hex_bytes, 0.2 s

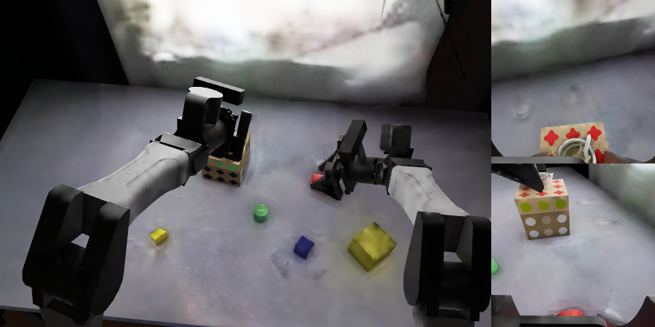R 176 823 535, -81 43 39, 44 0 90, 51. L -38 730 567, 30 56 77, 93 0 -37, 67. Camera 834, 1 82 57, 100 -1 0

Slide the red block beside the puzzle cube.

8037FA7FF8027F980B7DA84D80B76F8038398051F1
